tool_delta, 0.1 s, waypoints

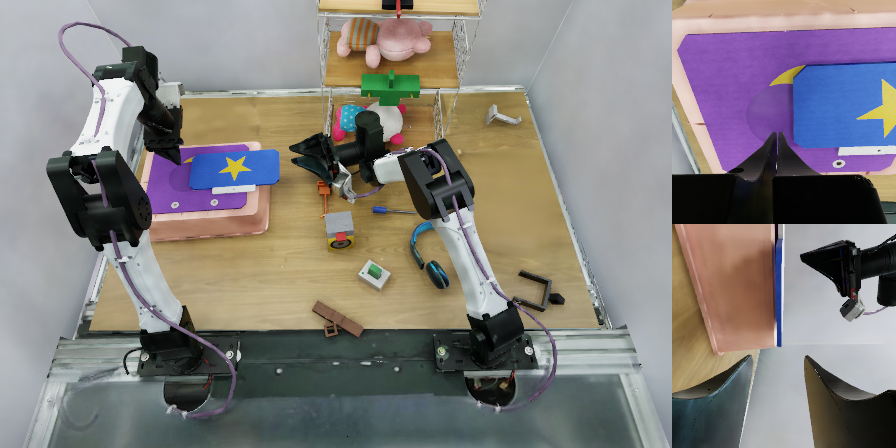R -115 767 621, -96 1 -29, -1 -100 0, 44. L -382 716 582, -2 96 27, 100 1 6, 0. Camera 861, -2 87 49, 100 2 0

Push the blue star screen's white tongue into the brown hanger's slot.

R500501500500500500499 L501501498500500501500
